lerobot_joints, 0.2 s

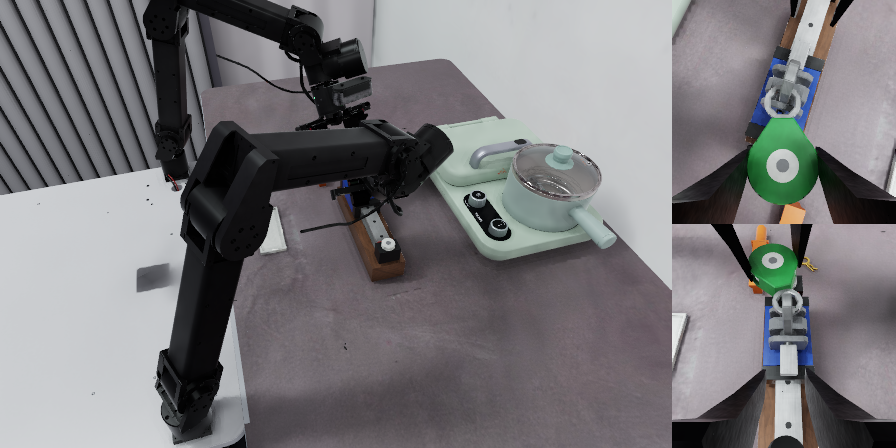R joints 24 113 92 -46 -39 -57, 366 -18 129, 1 70 -71, 100 0 1, 29. L joints -20 102 81 -50 24 48, 354 104 123, 16 -48 -86, -95 -32 1, 50. Camera 136 -619 687, 19 68 -71, 96 -27 -1
{"right_j1.pos": 24.4, "right_j2.pos": 112.9, "right_j3.pos": 92.1, "right_j4.pos": -46.3, "right_j5.pos": -39.5, "right_j6.pos": -57.3, "right_grip.pos": 33, "left_j1.pos": -20.4, "left_j2.pos": 101.9, "left_j3.pos": 81.2, "left_j4.pos": -49.6, "left_j5.pos": 23.5, "left_j6.pos": 47.5, "left_grip.pos": 56}

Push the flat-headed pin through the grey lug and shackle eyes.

{"right_j1.pos": 24.4, "right_j2.pos": 113.2, "right_j3.pos": 92.3, "right_j4.pos": -45.5, "right_j5.pos": -39.2, "right_j6.pos": -56.9, "right_grip.pos": 32, "left_j1.pos": -20.0, "left_j2.pos": 101.5, "left_j3.pos": 81.0, "left_j4.pos": -50.2, "left_j5.pos": 22.8, "left_j6.pos": 48.0, "left_grip.pos": 44}
